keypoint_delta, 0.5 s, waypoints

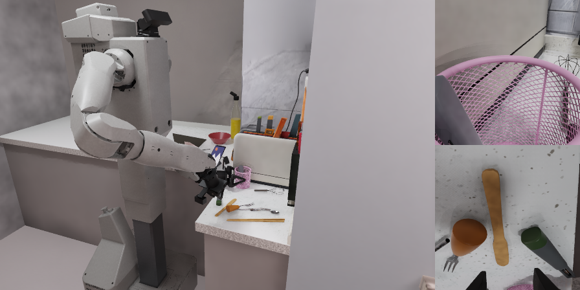R 0 636 1095, 23 90 36, -81 -3 58, 32. L 126 663 1341, 100 6 7, 7 0 -100, 82. Camera 717, 0 34 94, 100 0 0

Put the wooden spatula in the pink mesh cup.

R506520485503500499493502500 L500500500500500505501500495
